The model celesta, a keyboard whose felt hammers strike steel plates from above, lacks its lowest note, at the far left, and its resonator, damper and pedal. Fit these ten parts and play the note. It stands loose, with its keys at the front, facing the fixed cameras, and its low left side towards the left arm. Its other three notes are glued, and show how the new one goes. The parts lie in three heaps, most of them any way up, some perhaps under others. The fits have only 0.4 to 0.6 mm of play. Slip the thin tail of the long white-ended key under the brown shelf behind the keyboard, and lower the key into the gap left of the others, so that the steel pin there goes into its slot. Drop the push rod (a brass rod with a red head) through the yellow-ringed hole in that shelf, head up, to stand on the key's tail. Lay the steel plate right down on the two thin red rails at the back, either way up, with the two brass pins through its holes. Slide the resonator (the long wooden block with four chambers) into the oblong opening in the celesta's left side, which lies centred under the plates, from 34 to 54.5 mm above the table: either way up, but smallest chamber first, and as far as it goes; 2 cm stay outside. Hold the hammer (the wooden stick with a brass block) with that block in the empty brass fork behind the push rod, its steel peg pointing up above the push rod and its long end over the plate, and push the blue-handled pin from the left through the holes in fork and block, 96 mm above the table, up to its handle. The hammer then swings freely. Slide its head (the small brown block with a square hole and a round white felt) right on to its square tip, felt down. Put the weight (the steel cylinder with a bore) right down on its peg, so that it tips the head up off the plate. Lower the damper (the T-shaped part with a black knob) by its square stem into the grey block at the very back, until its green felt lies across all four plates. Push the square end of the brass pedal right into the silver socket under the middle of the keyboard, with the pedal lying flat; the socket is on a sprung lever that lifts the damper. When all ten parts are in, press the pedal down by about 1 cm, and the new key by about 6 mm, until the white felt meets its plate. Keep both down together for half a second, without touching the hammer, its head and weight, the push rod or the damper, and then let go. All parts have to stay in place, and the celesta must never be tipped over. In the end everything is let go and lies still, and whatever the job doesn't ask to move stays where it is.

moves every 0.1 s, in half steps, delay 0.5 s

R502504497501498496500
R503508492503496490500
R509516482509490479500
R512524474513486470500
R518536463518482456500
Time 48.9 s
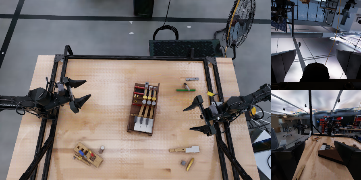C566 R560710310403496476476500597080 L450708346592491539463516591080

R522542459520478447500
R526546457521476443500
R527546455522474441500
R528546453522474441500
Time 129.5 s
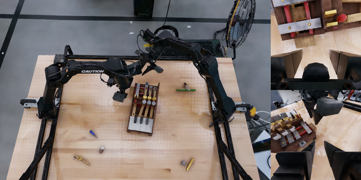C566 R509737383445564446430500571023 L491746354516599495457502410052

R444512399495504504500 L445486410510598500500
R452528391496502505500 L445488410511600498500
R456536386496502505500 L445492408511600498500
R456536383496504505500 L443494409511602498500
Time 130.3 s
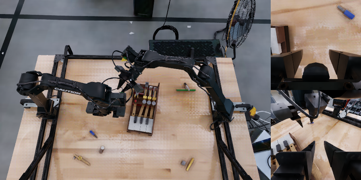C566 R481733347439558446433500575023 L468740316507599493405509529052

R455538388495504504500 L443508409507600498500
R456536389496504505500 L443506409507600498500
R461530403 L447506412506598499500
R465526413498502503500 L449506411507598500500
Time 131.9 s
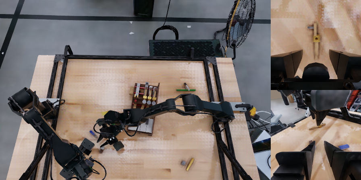C566 R460753289432550447438500579023 L440754271500600500551500586052

L500508500500500500472
L500518500502500501483
L500526500
L502526501
L501522498
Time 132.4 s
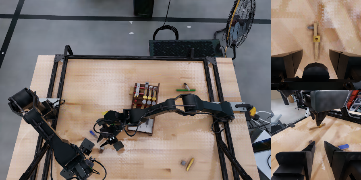C566 R460753289432550447438500579023 L440754271500600500551500586042

L501516498
L500514500
L500508500
L499506502
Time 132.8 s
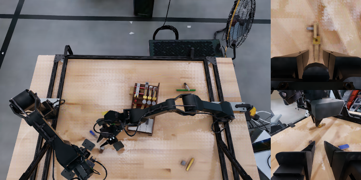C566 R460753289432550447438500579023 L440758271499600501551500586025

hold
hold
hold
hold
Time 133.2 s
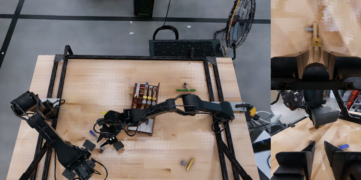C566 R460753289432550447438500579023 L440761271499600501551500586025

hold
L498500499500500500476
L500500500500500500476
L500500500500500500487
L500500500500500500493
L500500500500500500493
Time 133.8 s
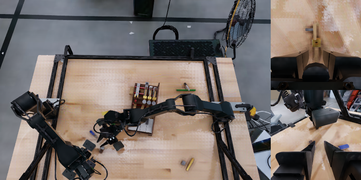C566 R460753289432550447438500579023 L440761271499600501551500586025

L500500500500500500493
hold
hold
hold
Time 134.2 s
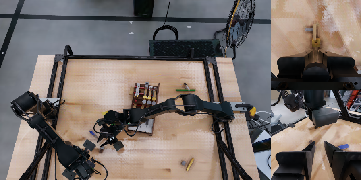C566 R460753289432550447438500579023 L440761271499600501551500586008

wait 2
R503496502498506499500
R507496508498512499500
R515488517495528496500 L500494500
R523482523494540495500 L500488500
R532476534492556494500 L502472501498498499493
R537470543490568493500 L503462502
R542468547490574493500 L524460531486482489493
R546468545490576493500 L544464558474466478493
R546472548489576492500 L561470584465450471493
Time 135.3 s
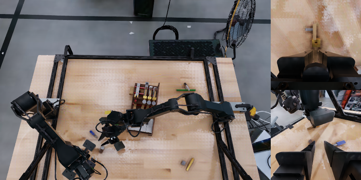C566 R462751292425551458453503588023 L440760271499600501551500586008

R549474548489576492500 L570474596460444467493
R550478550489576492500 L574476601457442464493
R550480550490576493500 L574478601458442463493
R548482546490572493500 L572480603458442466493
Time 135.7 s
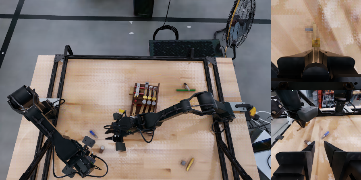C566 R470744300415553495500508600023 L444753277507599492540504591008

R547486544490568493500 L574480601458442466493
R544490538492558494500 L575480603458442463493
R538490536494552495500 L574482601459442464493
R533492530494544495500 L567486597461446468493
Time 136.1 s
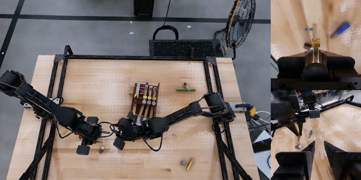C566 R479739309427559535551513585023 L459749296537589474505526597008

R528492526494538495500 L562488590463452469493
R512506524497524498500 L553490578468458473493
R498516526498512499500 L546490568473462477493
R490520523 L538492552479472481493
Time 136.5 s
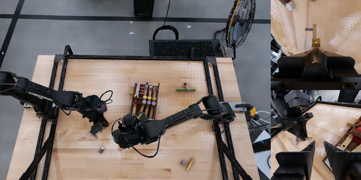C566 R488737317449563559582513556023 L474745316569568474478554581008

R491512516 L530494543484476485493
R497508508 L520496530490484490493
R500502503 L514496518492490494493
L507498510495494496493
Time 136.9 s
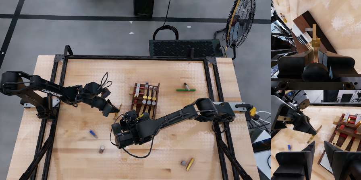C566 R491737322462566565591513539023 L486743332586548485468575558008

hold
hold
hold
hold
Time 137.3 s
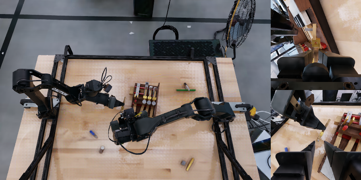C566 R490739325463566565591513539023 L490743339591541493467582547008

hold
hold
hold
hold
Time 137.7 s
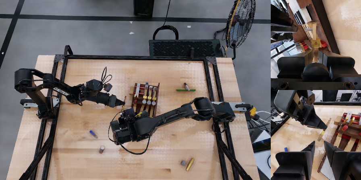C566 R490739325463566565591513539023 L491743339591540494467583545008

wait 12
R499502502
R498506503
R496514509502500501500
R495516514
R493516515502498501500
R493516515
R493512512
R494508508
R498506506
R498504503
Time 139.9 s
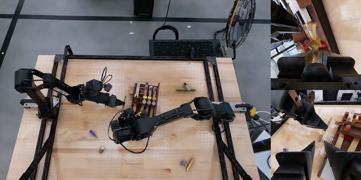C566 R489742327462565566591513539023 L491743339591540494467583545008

R498504503
hold
hold
hold
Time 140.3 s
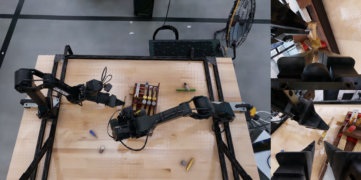C566 R488744328461565565591514540023 L491743339591540494467583545008

hold
R500500500500500500477
R502498501500500500477
R500500500500500500488
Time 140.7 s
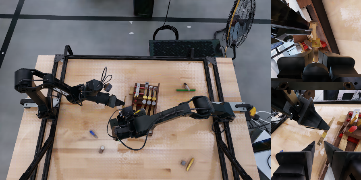C566 R487744329461565565591514540023 L491743339591540494467583545008

hold
hold
hold
hold
hold
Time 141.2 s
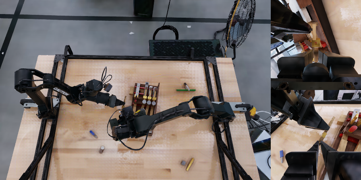C566 R487744329461565565591513540005 L491743339591540494467583545008

hold
hold
hold
hold
L500498500500502500514
L500498500500502500513
L501500498500500500511
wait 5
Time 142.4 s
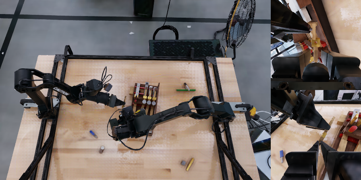C566 R487744329462565565591513540005 L491743339591540493467583546020

hold
hold
hold
L494496501500500500508
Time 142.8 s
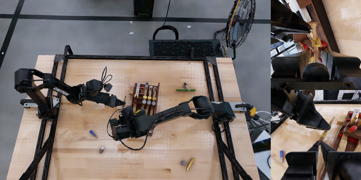C566 R487744329462565565591513540005 L491743339591540494467583546020

L488496503500500500508
L473490502502500501505
L463486499
L447490484514518501500
L438494473526534499500
R500498497 L434502455541550499500
R499496494500496500496 L434508445551558499500
R485486473503476500496 L432510441554562498500
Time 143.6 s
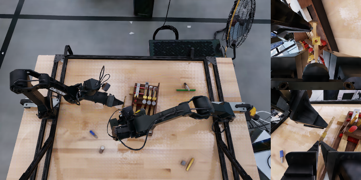C566 R487744329462565565591513540005 L487741340591540494467582546028

R470480454505456496496 L431510442553564500500
R456486436508438496496 L431512445551562499500
R451498430510430497496 L433510446551560499500
R446512426511426498496 L434508448552562497500
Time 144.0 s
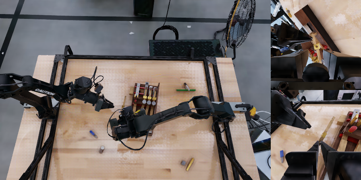C566 R487744328461565565591514540005 L473740332587544476486567573028

R447518424511426498496 L433510446554562498500
R447518424508428499496 L439514448551558499500
R449520426510430497496 L444518452547554498500
R454520435510438497496 L468528463531536499500
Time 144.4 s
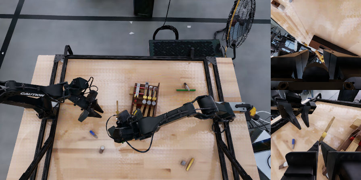C566 R479742317440564548569509572005 L459742321572555459523537590028

R461514443508444499496 L491540473517520501500
R470512454506456499496 L505540484506506499500
R475510463504464498496 L507534490
R484506475503476500496 L506522495
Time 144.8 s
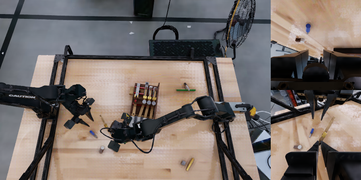C566 R469746302425563517525504597005 L447745310554570454559507580028

R491502486503484500496 L504516495
R496502495502494501496 L501508498
hold
hold
